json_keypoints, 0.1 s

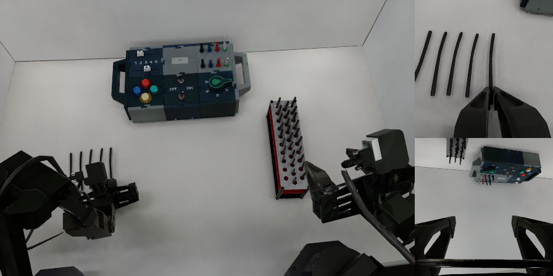R 168 -247 385, 79 22 -57, -23 97 6, 71. L 299 206 29, 73 9 -67, 12 -99 1, 3. Camera -31 -39 931, 43 -2 -90, -9 -100 -2
{"right": {"points": [72.9, -273.9, 454.0, 178.2, -291.4, 382.7, 157.2, -202.8, 388.2]}, "left": {"points": [210.9, 195.1, 110.1, 300.4, 194.2, 29.4, 297.6, 216.9, 29.3]}}

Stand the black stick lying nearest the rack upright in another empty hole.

{"right": {"points": [72.7, -274.0, 454.0, 178.1, -291.4, 382.8, 157.0, -202.8, 388.3]}, "left": {"points": [211.4, 194.5, 116.8, 300.7, 194.8, 36.0, 298.1, 214.6, 35.6]}}
